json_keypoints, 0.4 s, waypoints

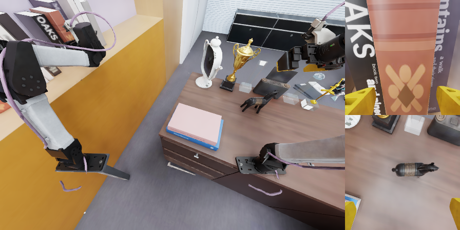R 275 -449 306, 49 -1 -87, -1 -100 1, 94. L 504 496 285, 47 88 0, 88 -47 -1, 61. Camera -107 -6 545, 57 0 -82, 2 -100 1
{"right": {"points": [216.5, -447.5, 410.9, 275.6, -392.1, 305.5, 274.7, -506.4, 306.9]}, "left": {"points": [447.2, 390.4, 285.6, 539.4, 477.2, 284.9, 468.0, 515.3, 285.6]}}

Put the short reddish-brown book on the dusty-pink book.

{"right": {"points": [216.5, -447.4, 411.0, 275.5, -392.0, 305.6, 274.7, -506.4, 307.1]}, "left": {"points": [453.3, 414.8, 287.7, 544.8, 502.4, 286.2, 472.9, 540.0, 286.8]}}
